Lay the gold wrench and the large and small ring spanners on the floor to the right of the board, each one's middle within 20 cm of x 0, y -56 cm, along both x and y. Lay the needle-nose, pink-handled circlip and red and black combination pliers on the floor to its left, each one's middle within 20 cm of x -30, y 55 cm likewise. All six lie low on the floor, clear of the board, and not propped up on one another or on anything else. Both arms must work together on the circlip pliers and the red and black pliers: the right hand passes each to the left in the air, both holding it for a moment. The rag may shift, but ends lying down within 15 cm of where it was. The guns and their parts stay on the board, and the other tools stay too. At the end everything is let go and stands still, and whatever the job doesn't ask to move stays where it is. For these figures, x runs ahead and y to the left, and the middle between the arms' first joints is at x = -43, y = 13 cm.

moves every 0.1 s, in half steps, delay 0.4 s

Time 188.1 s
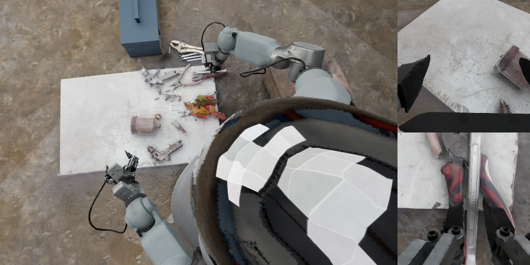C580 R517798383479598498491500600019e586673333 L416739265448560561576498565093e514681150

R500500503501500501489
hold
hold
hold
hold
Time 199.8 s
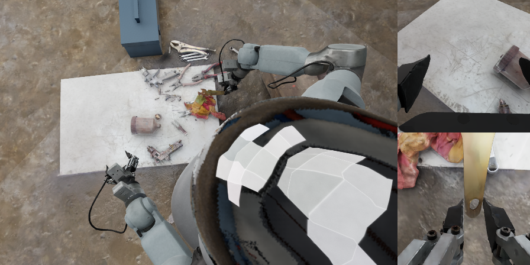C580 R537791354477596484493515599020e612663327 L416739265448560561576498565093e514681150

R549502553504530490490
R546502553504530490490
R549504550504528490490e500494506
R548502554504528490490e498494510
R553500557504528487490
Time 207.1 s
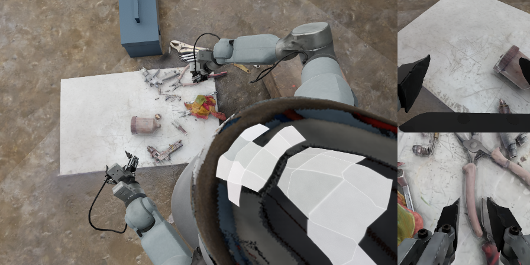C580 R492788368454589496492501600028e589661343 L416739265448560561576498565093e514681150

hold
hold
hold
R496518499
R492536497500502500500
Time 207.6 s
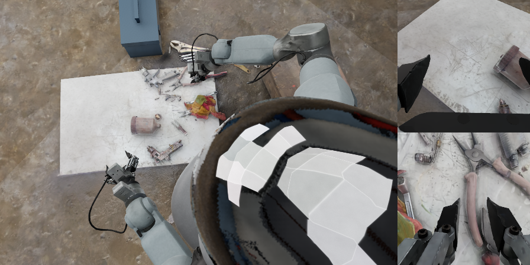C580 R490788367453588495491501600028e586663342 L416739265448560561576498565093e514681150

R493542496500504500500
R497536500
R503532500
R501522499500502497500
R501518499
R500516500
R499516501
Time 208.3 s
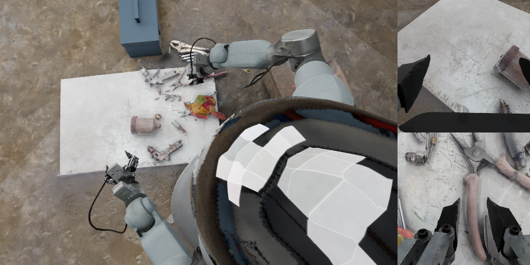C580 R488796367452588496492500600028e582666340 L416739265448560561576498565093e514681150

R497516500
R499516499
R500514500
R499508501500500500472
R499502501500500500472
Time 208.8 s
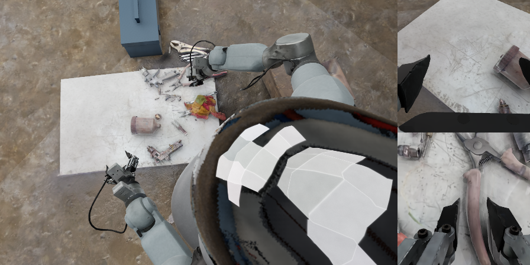C580 R488801367453588496493500600028e579669339 L416739265448560561576498565093e514681150

R500500500500500500482
R500500500500500500485
R500500500500500500485
R500500500500500500485
hold
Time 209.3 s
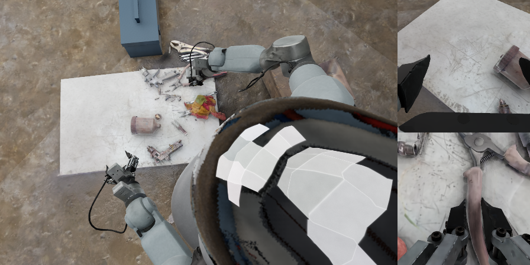C580 R488802367453588496493500600016e578669338 L416739265448560561576498565093e513681149

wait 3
R499478496 L508506506497510500500
R500456492500498500490 L517512511493522501500
R496436490501494501490 L521518513490530501493
R493428487500490503490 L524522516489534500493e421484465
R487426481499490501490 L522522514487534501491e414484470
R486426480500490500490 L524522516490534501494
R479436462500488503490 L527522516490534501493
R476448447500486503490 L522522514487534501495
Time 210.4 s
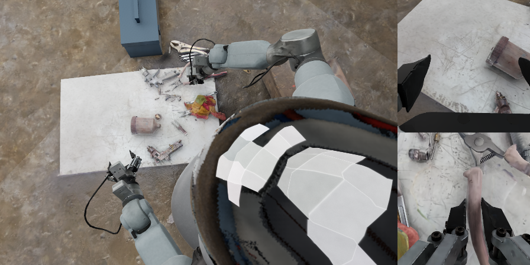C580 R489792365454588495489500599016e584664341 L421742268461563567587502549088e503679145

R475468435499488501490 L524520516487534501493
R472480432500490503490 L522522514490534501494
R475490429501490501490 L524524513490534501492
R478496423500490500490 L521522513489534503494e422486515
R477496422497490500490 L522520517489534503493e423488522
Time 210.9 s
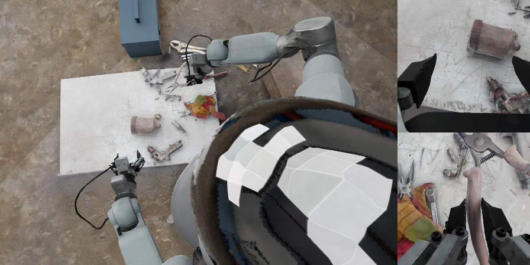C580 R485778355454588490479501598016e589658344 L428747272483570569598506518079e483676141

R478494426497490500490 L521520516489534500495
R477494428499490501490 L522522514489534500493
R477494428499490501490 L520522514489532503495
R478496423500490500490 L522522514490534501493
R478496426500490500490 L521520516490534501495
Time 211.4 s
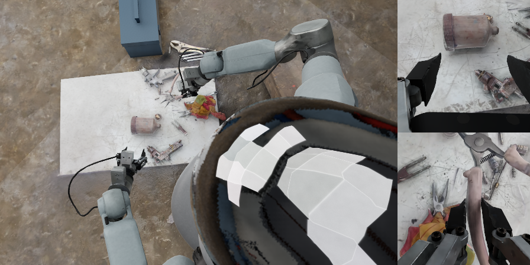C580 R479776338455588486471500596016e588660344 L435752276504576565599506486069e465673146

R478494423499490501490 L517522514489532503493
R478494426499490501490 L522520517490534501495
R478494426500490500490 L525520517490534501493
R477494428500490500490 L521522516490532501494
R485496453499494501490 L513514510494520500500
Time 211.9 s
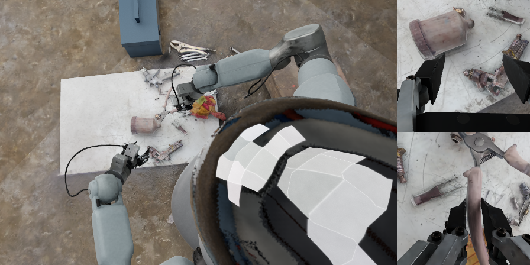C580 R474776322456588483464500593016e585663342 L441757280520582554591505458061e453673155

R486496463499494501490 L507512507494514500495
R488498465e479500504 L511512506493518501500
R485496456500494500490e474500505 L513508513494518500500
R490494473 L506506506497510500500
R490494482 L499506501
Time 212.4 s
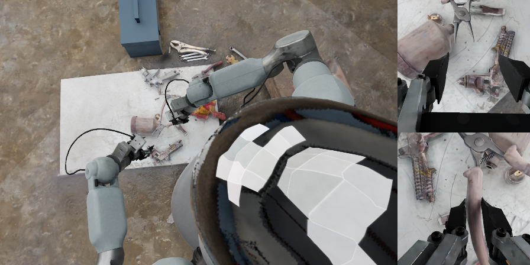C580 R470775307458588479457501590016e580667340 L446761283532586541577502436053e445674167

R490496482501498501490
R490498476
R496498479499496501490e482492510
R497498483e481488513
R494498489
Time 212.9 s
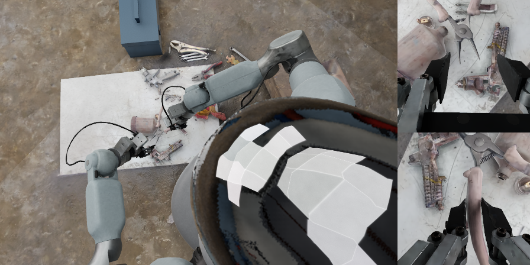C580 R467774299459588478454500589016e576667340 L448763284535587535571500429051e443674173

R493498487
R493498484500498500490
R496498490e487494507
R499498496e489492508
R496498501
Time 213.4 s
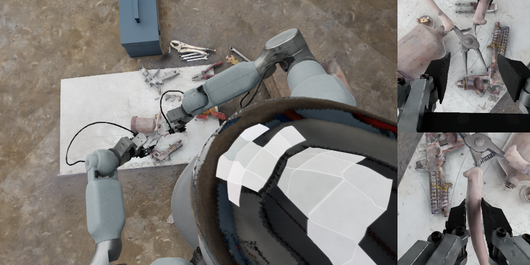C580 R466774296459588477452500588016e574667341 L448763284535587535570500429051e443674173

hold
hold
hold
L506512506
L513526510
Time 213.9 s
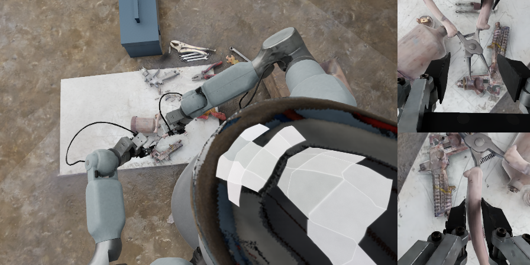C580 R466774294459588477451500587016e572666342 L448763284535587535570500429051e443675174

L517534511
L515534510
L514530506
L510520502
L507516501
L507514501
L508514503
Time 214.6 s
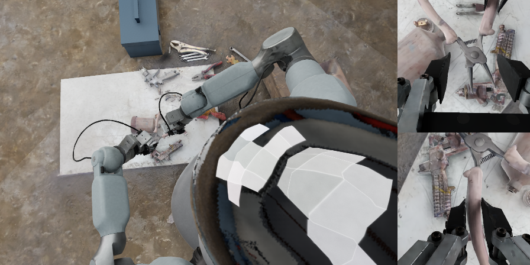C580 R466774294459588477451500587016e572666342 L451770288535587535570500429051e445677177

L507516501
L507516501
L507514501
L506510500
L504506499499502499460
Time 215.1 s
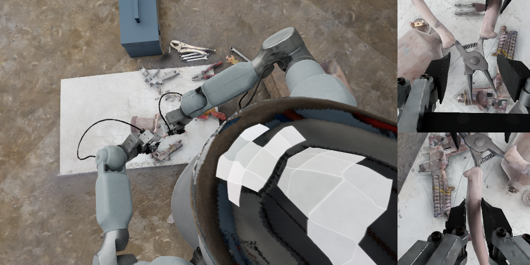C580 R466774294459588477451500587016e572666342 L452773289535587535570500429051e446679179

L503502497500502500460
L501500499500500500460
L503500497500500500475
L501500499500500500477
L501500499500500500477
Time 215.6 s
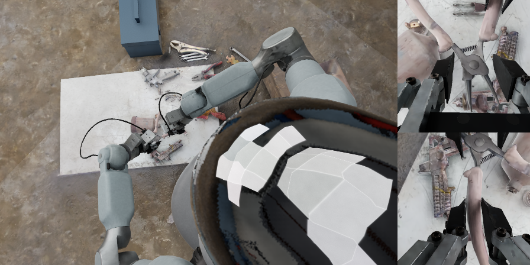C580 R466774294459588477451500587016e572666342 L453775290535587535570500429024e446679180

L501500499500500500477
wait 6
R500498500500500500514
R500500500500500500512
R500500500500500500510
hold
hold
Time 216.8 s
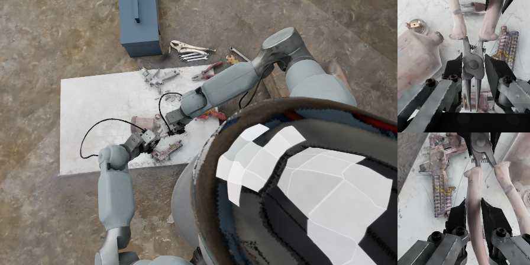C580 R466774294459588477451500587016e571666342 L454775290535587535570500428023e446679180

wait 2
R514484506
R524464513
R534462529 L495500477
R534466537 L491502456500498500490
R535488550499502501507e531456526 L488504439
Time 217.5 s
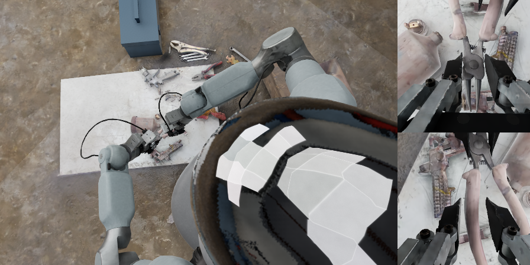C580 R466773294459588477451500587026e572666343 L454775289535587535570500428023e447679179

R531504554499504504507e527460521 L491502436500498500490
R536516563500504503510 L489500435
R539518563500504500507 L489502435501498499490
R536518563500504500509 L489502435
R535518561499504501506 L489502432500496500490
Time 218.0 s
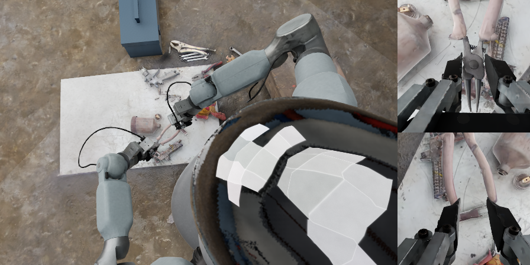C580 R475767304457587476452500588031e581657348 L451776278535587534571500429023e447676171

R538518564500504500508 L489502435
R539520563500504500506 L491502436
R539520560500504503508 L489502435500498500490
R540520561501504501506 L488504433
R540520561500504500508 L489506435500498500490
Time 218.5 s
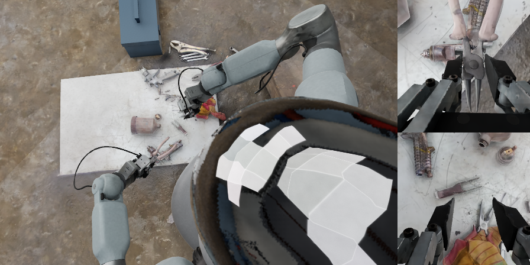C580 R483771320455586477455500589042e588651350 L448777260534587535572499431023e447670157

R539520560499504501506 L489506435500496500490
R542520563500504500509 L489508432
R540520564500506500506 L489508432
R536518563499506501508 L486510432500496500490
R539518563499504501506 L485512431
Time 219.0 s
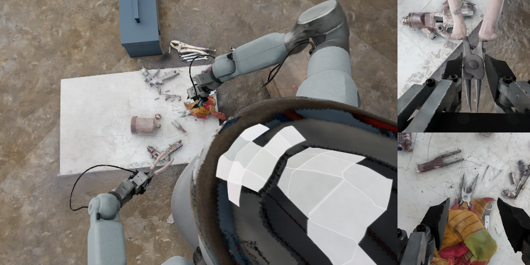C580 R492775334452585477457500590053e593648350 L445778243534587536574499432023e448663146

R539518565500504500509e511508492 L487514429
R539520565500504500506e510510490 L485514431500498500490
R536518563500506503508 L485516431
R536518563501506501506 L487518429500496500490
R538520561500504500509 L487518429
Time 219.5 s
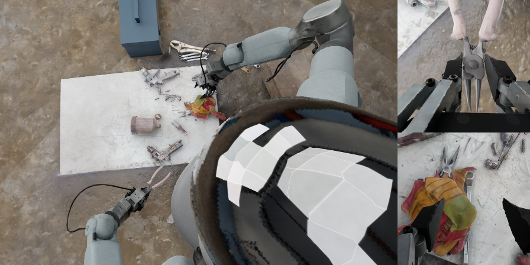C580 R501779349450584478460500592064e595647349 L443781226533587537574500433023e449655139

R536518563499504501506 L485518428497496500490
R538518564499506501508 L482518431
R540520564500506500506 L485518431500496500490
R539520563500504500508 L485518428
R538518561499504501506 L484518426
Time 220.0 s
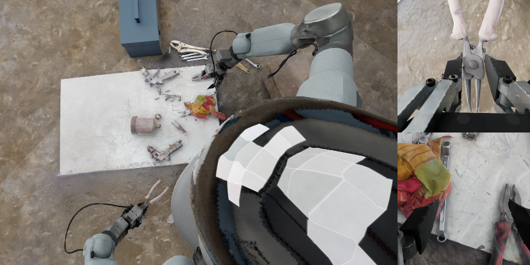C580 R509783364447582479463500593076e594650348 L440785209533587537576500435023e450650134

R536518563501506501508 L484520429499496501490
R536518563501506501506 L485522431
R524512536 L492516455
R513506519 L493524470
L497532477
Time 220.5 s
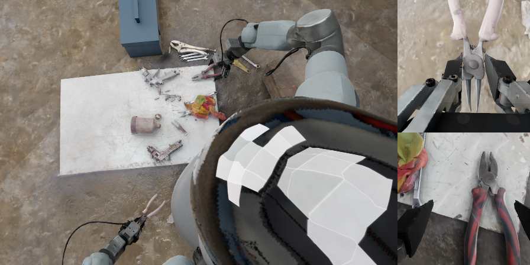C580 R518787379445581480466500594086e590654347 L436789193532587539577500437023e451649133

L495532472
L492520480
L494518489
L497520497
L500520497
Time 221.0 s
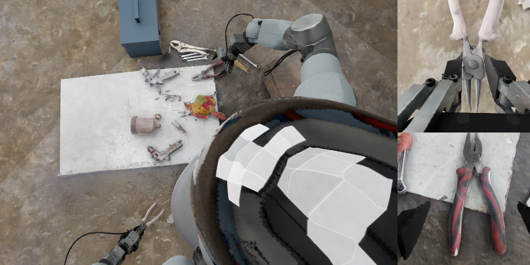C580 R521788384444581481468500595089e587657346 L435795183532587538578500437023e452652134

L499516499
L499516496
L499516499
L500516497
L499510499
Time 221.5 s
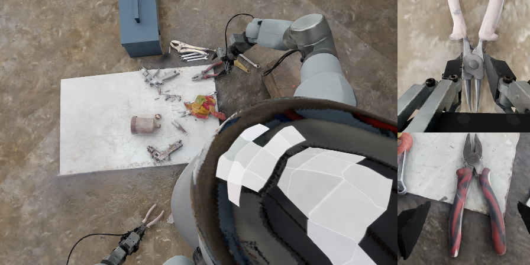C580 R521788383444581481468500595089e587657346 L435800182531587538578500437023e453657136

L499504499
hold
hold
hold
R496518501501494493500 L500502500500498500516
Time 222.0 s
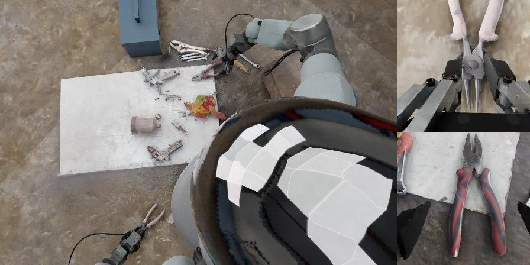C580 R521788383444581481468500595089e586658346 L434803182531587538578500437023e454659138

R491536506506488486500 L500500500500498500516
R484538507506490489500 L500500500500498500514
R491532508503496492500 L501500499500500500506
R501528510503498492500
R501516510
R500512506
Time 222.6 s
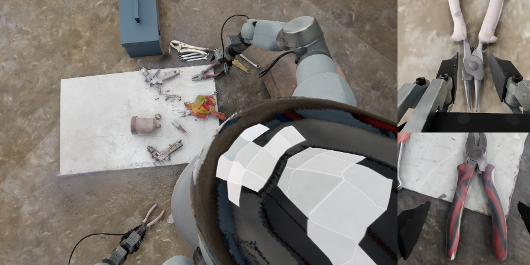C580 R519793383449584480463500593089e581660345 L434803182531587539578500438035e454659138

R503514503
R501514501
R501514501
R500516503
R500514503
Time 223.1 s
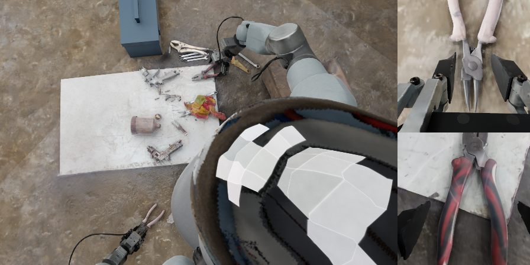C580 R518799384453586480461500592089e571666342 L435803182531587539578500438038e454659138

R503508506501500499460
R504500510503500500460e480508491
R503498509501502501460
R501500501500500500460e493504496
R503502500500500500460
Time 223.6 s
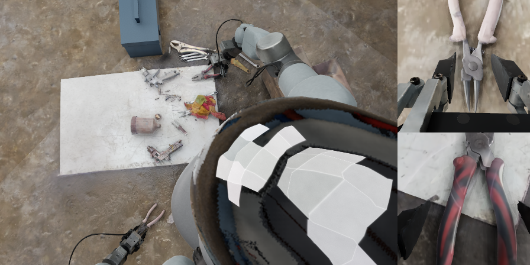C580 R518802383453586479460501592086e564670339 L435803182531587539578500438038e454659138

R503502500500500500460
R501500501499500499460
hold
Re506498503
Re508498503
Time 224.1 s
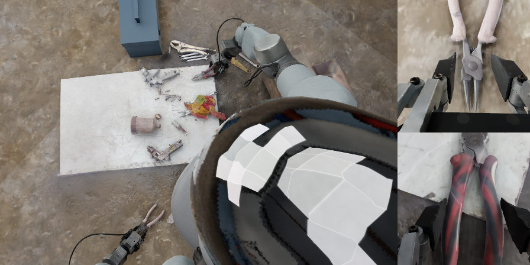C580 R518802384453586480461500592058e561671338 L435803182531587539578500438038e454659138

Re508498503
R500478497 L499478501
R499456496 L499454501
R493430487e623418553 L501440516
R478424474499496504490 L508438531
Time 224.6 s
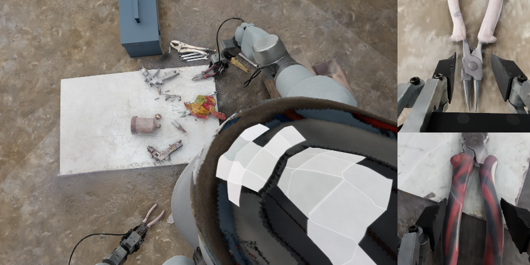C580 R518802384453586480461500592058e563670338 L435803182531587539578500438038e454658138

R464424469499496507490 L514448554504502496500
R466424471497498506490 L514458562504502496500
R464436463499496504490 L513470571506500497505
R455446454499492504490 L511478574506500497505
R448466442499490504490 L511482574503502497506
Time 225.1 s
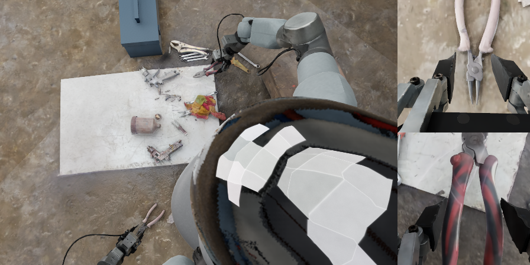C580 R519788383455587480461501592058e585655348 L434789186531587538578499438038e451649132

R447480440500490503490 L509482578504502499500
R451488436499490501490 L509480578506500497505
R451488439499490504490 L512480575504500496500
R450490440500492503490 L509480575506500497505
R451492439499492501490 L509480578506500497500
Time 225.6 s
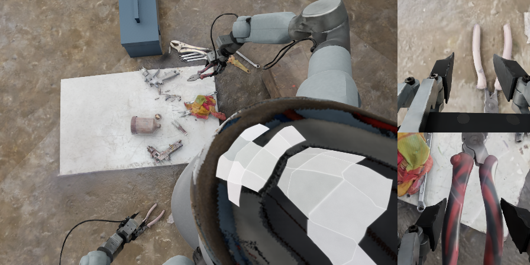C580 R512779373455587478457501590058e592647350 L437784201533585540578499437043e450648133

R447490437499490504490 L509482575
R448490439500490503490e492516494 L511482576506502497500
R451490439499492501490e492518494 L512482575506502497505
R448490436497492503490 L509482572
R451492436499492504490 L511480574503502497505
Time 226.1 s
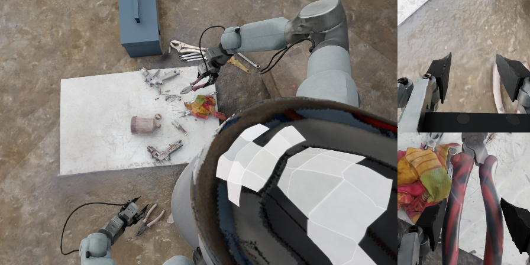C580 R501778357457587474449501586058e591648350 L439780221535583543578499437049e450653137

R451490436499492504490 L512482575504502496500
R452490437499490501490 L511484571504500496500
R451492439499490501490 L511482571
R448490439500492503490 L511482571504502499505
R452490437499492501490 L512480575506502497505
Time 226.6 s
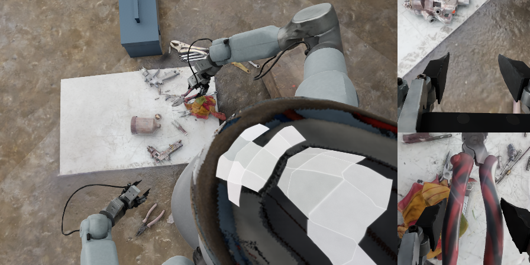C580 R490777342459587471443500582058e587651349 L441775239538581545577499436054e449659143

R451490436497490503490 L512484569504502496506
R451490439499490504490e473526490 L511484571
R454490439499492501490e473526487 L508484568503500497505
R454490436499492501490 L511482571
R451490436497490503490 L509484569503500497505
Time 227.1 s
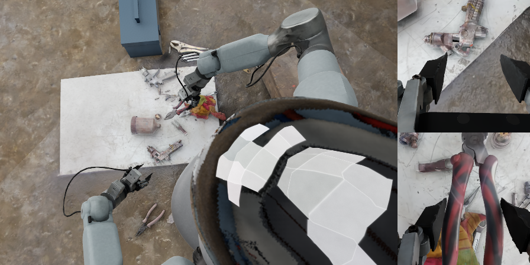C580 R480777326462587468437501578058e580656348 L444770257540578548577500436059e448666151

R450490437499492501490 L511484571
R452492440499492501490 L508486565503502497500
R454490439499490501490 L509484564
R471492464 L502492537
R473492470500496503490 L501498513
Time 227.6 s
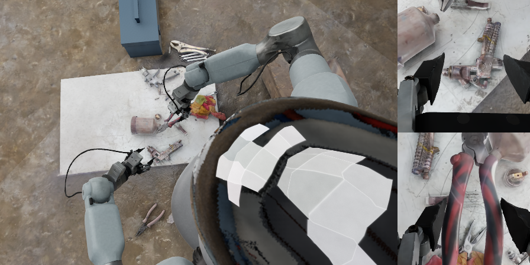C580 R470776312464587465431501573058e573661346 L446766275541577549577500436065e447672160

R475496469499496501490 L500504497
R469492460499494501490
R476492476
R482494481
R483496483499498501490
